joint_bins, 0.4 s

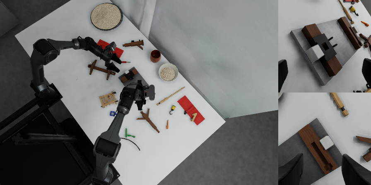R joints 30 118 -96 -16 57 76, 437 -106 129, 37 -5 -93, -61 -76 -20, 51. L joints 5 122 -71 -77 56 85, 445 155 82, 30 -81 -51, -54 -58 61, 100. Camera 259 -277 1132, 16 20 -97, 77 -64 0

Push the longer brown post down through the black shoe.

98 122 139 160 134 114 114 128 128 128 128 128 128 255
